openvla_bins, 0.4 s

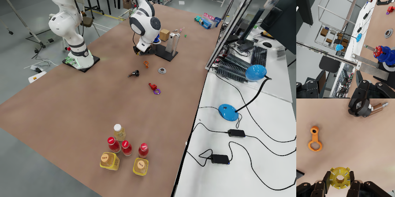R -75 -379 997, -33 8 94, -91 23 -34, 40. L 37 -818 1086, 64 73 -23, -48 62 63, 62. Camera 767, 6 -56 -83

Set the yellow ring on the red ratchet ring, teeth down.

139 93 131 149 117 135 2 100 134 115 135 146 110 172
